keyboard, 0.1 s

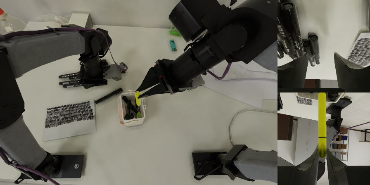R 12 304 131, -59 79 -16, 36 8 -93, 13. L -223 519 272, -16 99 -4, 13 -2 -99, 46. Camera 564, 0 92 39, 100 -1 0

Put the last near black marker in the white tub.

R> a1 f1 s2 x13 L> f7 s1
